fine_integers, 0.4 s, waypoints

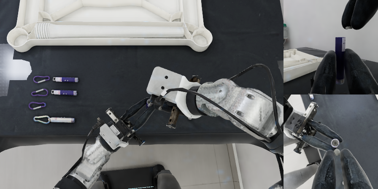R 274 -74 179, 23 52 -82, 91 -41 -1, 8. L 277 -49 134, 55 -76 35, -81 -59 1, 12. Camera 149 -8 719, 26 -5 -96, -11 -99 3
27394,-7429,17909,-22864,-14777,-7058,758,27709,-4950,13440,13062,-6569,18679,1153

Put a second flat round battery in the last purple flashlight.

27632,-6666,17786,-22744,-14864,-7151,496,27729,-4988,13487,13038,-6556,18651,0
